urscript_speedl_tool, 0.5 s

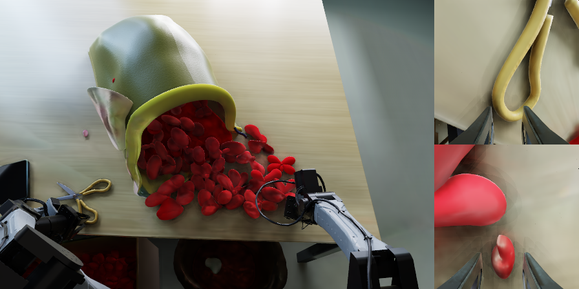R 266 893 236, 5 98 18, 97 0 -26, 35. L -423 892 205, 32 89 32, 51 -45 73, 26. Camera 916, 1 88 48, 100 -1 0

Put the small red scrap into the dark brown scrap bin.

speedl(in_tool([0.000, 0.000, 0.005, 0.00, 0.00, 0.00]), a=5) # right
rq_move(165) # right
speedl(in_tool([-0.001, 0.003, -0.082, 0.00, 0.00, 0.02]), a=5) # left
rq_move(186) # left
